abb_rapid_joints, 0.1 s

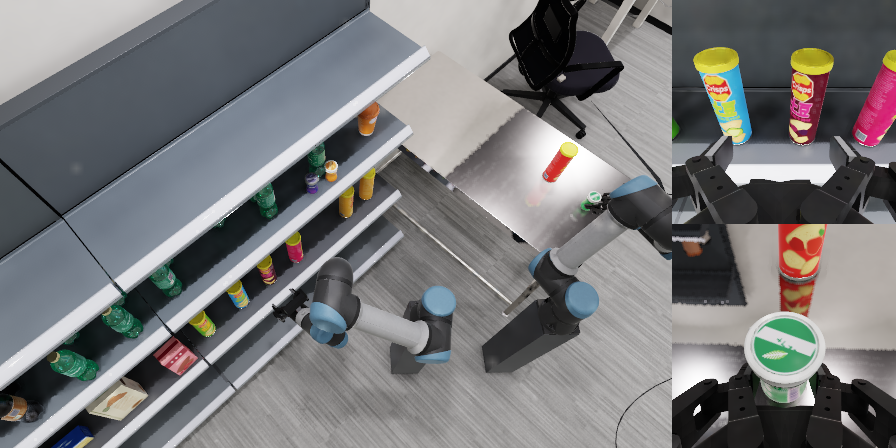R joints -240 -67 122 -130 -47 -111, 481 -487 300, 51 50 -71, 70 -71 1, 43. L joints -101 -32 123 -235 -121 20, 101 824 220, 63 59 -50, 68 -73 0, 85. Camera -520 608 2080, 46 0 -89, -1 -100 0
T_ROB_R: MoveAbsJ [-240.4,-67.4,121.8,-129.7,-46.9,-111.3], vmax, fine, tool0;
T_ROB_R: g_MoveTo 42.7;
T_ROB_L: MoveAbsJ [-100.5,-32.5,123.2,-235.0,-121.0,20.3], vmax, fine, tool0;
T_ROB_L: g_MoveTo 84.8;

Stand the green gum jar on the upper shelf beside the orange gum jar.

T_ROB_R: MoveAbsJ [-240.3,-67.9,122.1,-129.5,-47.0,-111.1], vmax, fine, tool0;
T_ROB_R: g_MoveTo 2.7;
T_ROB_L: g_MoveTo 85.0;
